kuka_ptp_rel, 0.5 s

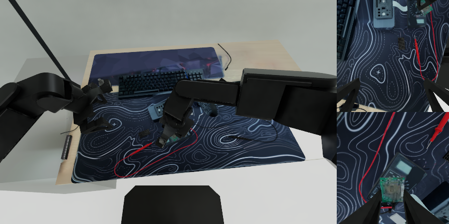R joints -56 11 90 -79 -21 71 50, 446 -2 65, -3 1 -100, 56 83 -1, 33. L joints 17 -46 -24 103 56 -43 -74, 463 229 178, 16 -41 -90, -93 -36 0, 99. Torso joints 40. Base. Camera 221 25 601, 51 0 -86, 0 -100 0

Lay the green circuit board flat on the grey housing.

R: PTP_REL {A1 -6.03, A2 -3.50, A3 0.05, A4 18.24, A5 -16.73, A6 -5.46, A7 6.33}
R: GRIP(22.0)
